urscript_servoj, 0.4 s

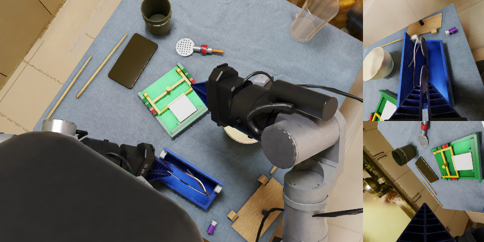R joints -31 -26 17 -114 -65 83 -4, 347 18 229, 17 69 -71, -60 -50 -63, 0. L joints 7 45 -54 -130 -161 -31 -45, 157 -25 98, 28 -76 -59, -90 1 -44, 10. Camera 167 -56 904, 14 9 -99, 52 -85 0
servoj([-0.5396, -0.4593, 0.3013, -1.9969, -1.1304, 1.4420, -0.0648]) # right
rq_move(255) # right
servoj([0.1161, 0.7802, -0.9409, -2.2633, -2.8093, -0.5414, -0.7805]) # left
rq_move(231) # left

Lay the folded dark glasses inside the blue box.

servoj([-0.5363, -0.4244, 0.3071, -2.0157, -1.0743, 1.4539, 0.0997]) # right
rq_move(169) # right
servoj([0.1040, 0.7673, -0.9583, -2.1876, -2.7999, -0.4849, -0.7655]) # left
rq_move(255) # left
